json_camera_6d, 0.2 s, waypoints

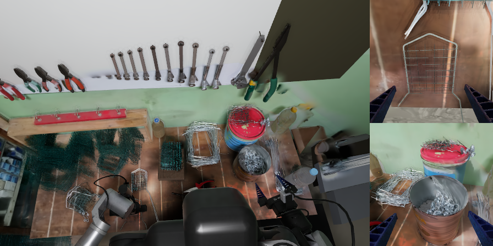R 360 252 1012, -32 -69 64, 94 -31 14, 103. L -262 443 1147, 1 43 90, 99 -12 5, 103. Camera 1262, -1 -43 -90
{"right": {"position": [0.360, 0.252, 1.012], "rotation": [-0.102, -0.652, -0.751, 0.940, -0.309, 0.141], "gripper": 0.103}, "left": {"position": [-0.262, 0.443, 1.147], "rotation": [-0.127, -0.894, 0.431, 0.992, -0.119, 0.046], "gripper": 0.103}}

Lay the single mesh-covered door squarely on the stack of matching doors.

{"right": {"position": [0.360, 0.252, 1.012], "rotation": [-0.102, -0.652, -0.751, 0.940, -0.309, 0.141], "gripper": 0.103}, "left": {"position": [-0.261, 0.446, 1.157], "rotation": [-0.126, -0.894, 0.430, 0.992, -0.118, 0.045], "gripper": 0.103}}
